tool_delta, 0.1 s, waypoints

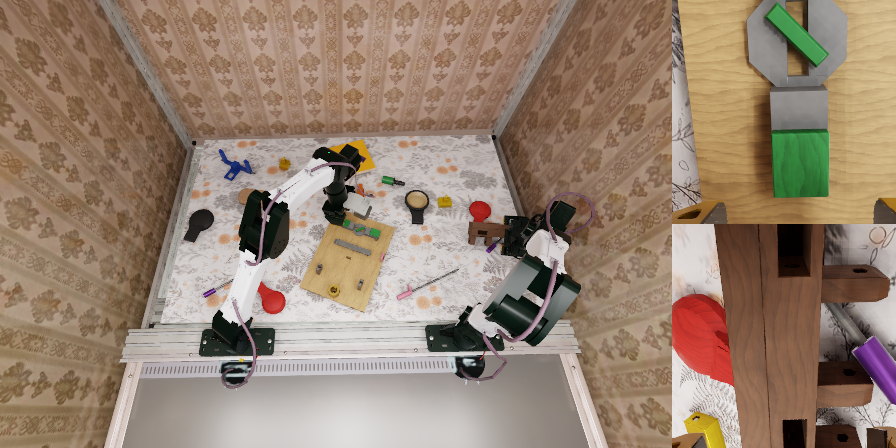R 468 866 445, 2 84 55, -7 55 -83, 55. L 0 885 529, 17 98 -7, -38 -1 -92, 48. Camera 958, -2 87 49, 100 3 0

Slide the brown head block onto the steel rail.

R506496520502504501499 L500500501499499500501
